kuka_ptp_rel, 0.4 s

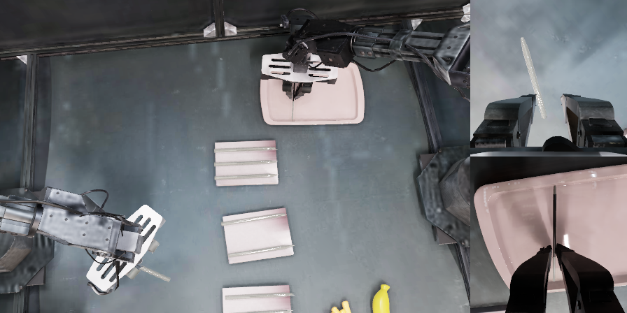R joints -39 21 12 0 55 61, 259 -146 15, 0 0 -100, -19 -98 0, 2. L joints -12 -4 39 2 53 -153, -65 186 59, 0 -2 -100, 75 -66 1, 28. Camera -184 14 937, 32 -2 -95, -10 -100 -1

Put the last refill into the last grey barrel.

R: GRIP(0.0)
L: PTP_REL {A1 -1.77, A2 -0.37, A3 1.25, A4 0.16, A5 -0.61, A6 -8.58}
L: GRIP(28.4)
